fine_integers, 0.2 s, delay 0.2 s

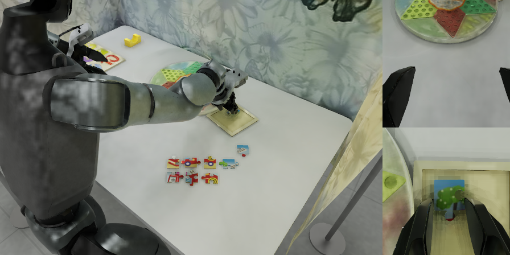R 422 -121 19, 53 -10 -84, -20 -98 -1, 28. L 234 187 127, 65 -48 -58, -59 -81 1, 81. Camera -156 -451 579, 55 46 -70, 64 -77 0
42189,-12115,1936,29546,-3028,8604,2772,23351,18695,12697,24399,-7846,12436,8108

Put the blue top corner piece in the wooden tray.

43148,-12189,2033,29275,-3256,8787,2252,23348,18693,12683,24399,-7843,12431,8171
